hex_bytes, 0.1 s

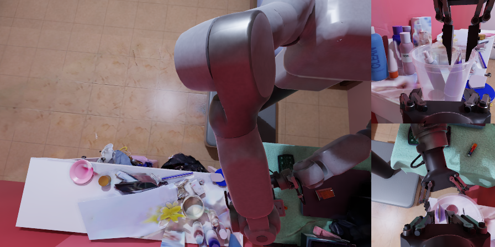R 224 729 -139, 22 98 3, 13 0 -99, 23. L 211 805 -168, -88 35 -34, -36 0 93, 81. Camera 879, 0 99 16, 100 0 0

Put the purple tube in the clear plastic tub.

8008097E3800800800BC58008008008008008003C1
